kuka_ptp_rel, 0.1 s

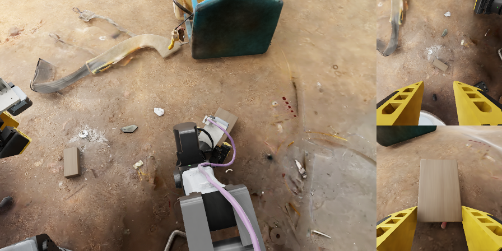R joints 26 111 49 15 33 31, 424 -99 29, 76 -23 -61, -30 -95 -1, 69. L joints 36 79 85 -86 22 63, 234 302 245, 36 -21 -91, -49 -87 1, 48. Camera 101 -106 744, 43 12 -89, 26 -97 0

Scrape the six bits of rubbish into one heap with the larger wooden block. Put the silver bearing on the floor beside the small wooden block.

R: PTP_REL {A1 0.94, A2 -0.66, A3 -1.24, A4 0.30, A5 0.67, A6 0.89}
R: GRIP(27.9)
L: GRIP(48.4)
